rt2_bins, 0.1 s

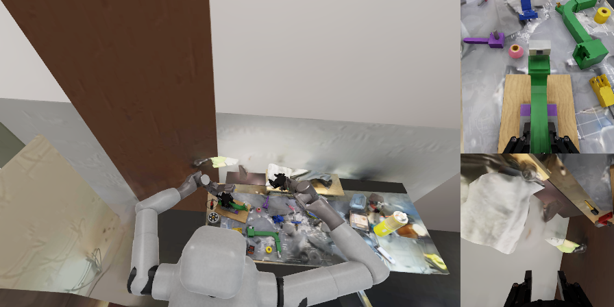R 532 -241 282, 68 40 -62, -66 71 -26, 35. L 468 -33 57, -18 -70 -69, -97 25 1, 22. Camera -102 -39 1193, 65 4 -76, 8 -100 2

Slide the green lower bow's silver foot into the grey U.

0 128 128 128 128 128 128 131 130 128 128 128 128 134 212
